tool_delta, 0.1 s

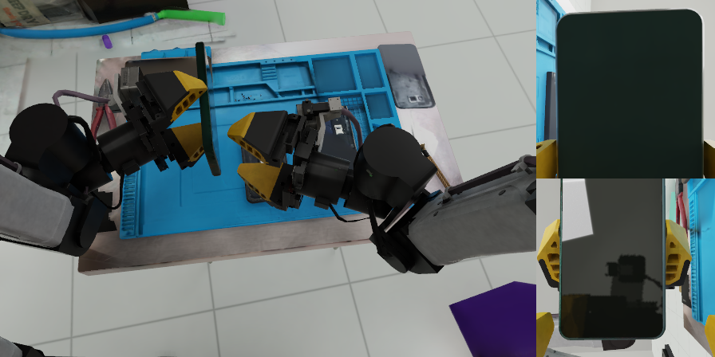R -36 431 222, -94 4 34, 3 100 -4, 93. L -92 423 282, 84 2 54, 0 -100 4, 82. Camera 556, -1 92 40, 100 1 0

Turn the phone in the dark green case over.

R501488502503500498501 L501504500499500502459
